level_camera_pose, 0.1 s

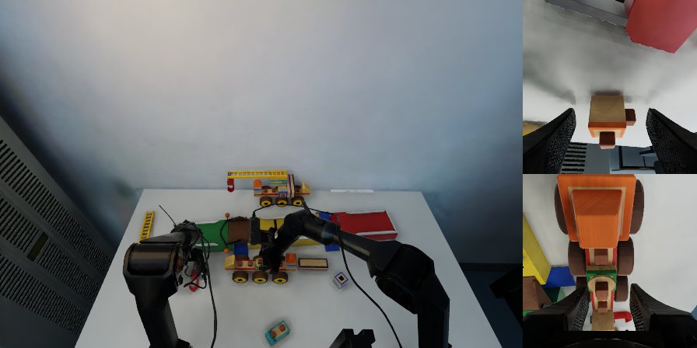R -4 773 379, -42 90 -4, 0 -4 -100, 40. L -318 848 366, -48 86 -18, 34 0 -94, 72. Camera 872, -1 72 70, 100 1 0
R499693345458590496500496400040 L420712342452586482534500406072

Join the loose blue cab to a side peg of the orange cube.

R499688347456590499499499400039 L420713341453586482534500406072
